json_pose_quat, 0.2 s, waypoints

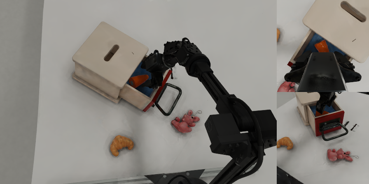R 330 75 102, 5 35 -94, 100 0 5, 51. Camera -2 249 766, 38 -20 -90, -8 -98 18
{"arm": {"position": [0.330, 0.075, 0.102], "rotation": [0.107, -0.694, -0.698, -0.142], "gripper": 0.051}}

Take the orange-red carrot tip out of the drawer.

{"arm": {"position": [0.331, 0.076, 0.095], "rotation": [0.108, -0.694, -0.697, -0.142], "gripper": 0.052}}
